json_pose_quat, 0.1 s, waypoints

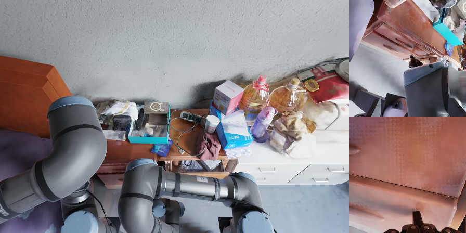R 346 165 162, 74 34 -57, 38 -92 -7, 0. L 81 508 640, 43 -49 -76, 25 -74 62, 88. Camera -98 -43 1299, 64 2 -77, 1 -100 -2
{"right": {"position": [0.346, 0.165, 0.162], "rotation": [0.117, -0.873, -0.155, -0.447], "gripper": 0.000}, "left": {"position": [0.081, 0.508, 0.640], "rotation": [0.304, 0.917, 0.193, 0.171], "gripper": 0.088}}

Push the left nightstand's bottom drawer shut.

{"right": {"position": [0.336, 0.160, 0.167], "rotation": [0.116, -0.873, -0.154, -0.447]}, "left": {"position": [0.082, 0.509, 0.640], "rotation": [0.304, 0.916, 0.194, 0.173]}}
